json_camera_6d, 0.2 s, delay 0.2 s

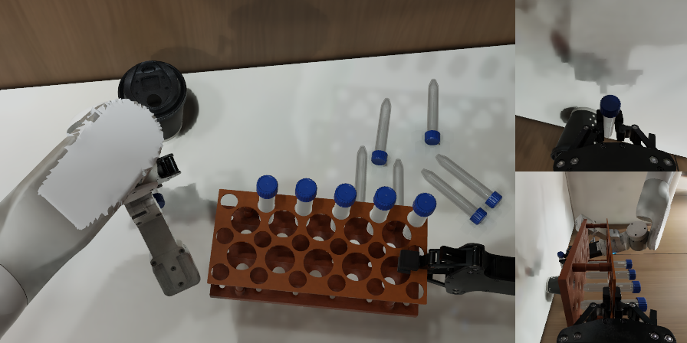R 153 91 781, -99 -13 6, 0 -42 -91, 4. L -136 15 973, -1 12 99, -91 41 -5, 13. Camera 970, 0 -42 -91
{"right": {"position": [0.153, 0.091, 0.781], "rotation": [-0.143, 0.900, -0.411, 0.002, -0.415, -0.910], "gripper": 0.004}, "left": {"position": [-0.136, 0.015, 0.973], "rotation": [0.412, 0.905, -0.102, -0.911, 0.409, -0.054], "gripper": 0.013}}

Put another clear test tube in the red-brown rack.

{"right": {"position": [0.153, 0.092, 0.781], "rotation": [-0.141, 0.900, -0.411, 0.002, -0.415, -0.910], "gripper": 0.000}, "left": {"position": [-0.152, 0.013, 0.924], "rotation": [0.590, 0.762, -0.268, -0.784, 0.620, 0.039], "gripper": 0.000}}
